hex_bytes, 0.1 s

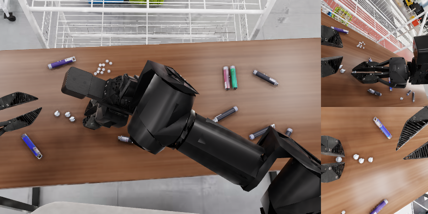R -137 834 273, -53 85 9, 16 0 99, 11. L -241 753 272, 69 50 52, 35 39 -85, 18. Camera 901, 5 94 34, 100 -5 0

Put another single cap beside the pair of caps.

7EA8098137FD7F77FFFFF7F07FC7E9800800800CE7
